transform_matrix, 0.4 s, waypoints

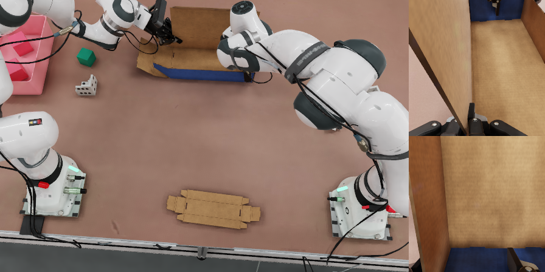R 481 -137 26, 0 -18 -98, 100 4 0, 89. L 598 153 50, 0 -76 -65, -100 3 -3, 4. Camera -302 3 1166, 39 1 -92, 7 -100 2
right matrix: -0.042 0.999 0.003 0.481 0.983 0.042 -0.181 -0.137 -0.181 -0.004 -0.983 0.026; gripper: 0.089
left matrix: -0.036 -0.999 -0.003 0.598 -0.651 0.025 -0.759 0.153 0.758 -0.026 -0.651 0.050; gripper: 0.004

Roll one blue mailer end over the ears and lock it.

right matrix: 0.168 0.986 -0.005 0.472 0.983 -0.168 -0.079 -0.128 -0.078 0.008 -0.997 0.090
left matrix: -0.038 -0.999 -0.017 0.595 -0.643 0.037 -0.765 0.154 0.765 -0.018 -0.644 0.045; gripper: 0.000
